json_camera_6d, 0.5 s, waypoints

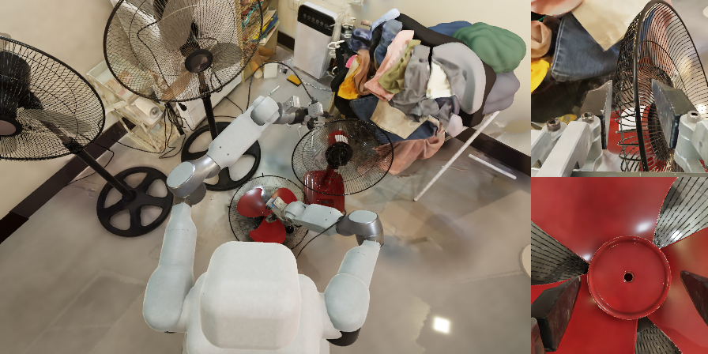R 22 189 1507, -38 11 92, 61 -72 33, 79. L 259 -221 1091, 89 1 45, 11 97 -24, 31. Camera 1505, 1 -44 -90
{"right": {"position": [0.022, 0.189, 1.507], "rotation": [-0.696, -0.688, -0.206, 0.610, -0.718, 0.335], "gripper": 0.079}, "left": {"position": [0.259, -0.221, 1.091], "rotation": [0.437, -0.259, -0.862, 0.108, 0.966, -0.236], "gripper": 0.031}}

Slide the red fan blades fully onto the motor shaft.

{"right": {"position": [0.020, 0.191, 1.513], "rotation": [-0.700, -0.685, -0.203, 0.610, -0.721, 0.329], "gripper": 0.051}, "left": {"position": [0.268, -0.221, 1.095], "rotation": [0.439, -0.258, -0.861, 0.107, 0.966, -0.235], "gripper": 0.000}}
